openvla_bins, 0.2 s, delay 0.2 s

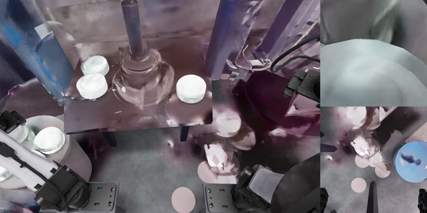R 382 -6 457, 24 32 92, 78 50 -37, 94. L -585 104 698, -21 42 88, 58 -67 45, 85. Camera 561, -2 -58 -81

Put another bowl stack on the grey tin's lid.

128 128 128 128 128 128 255 129 140 144 128 128 129 202
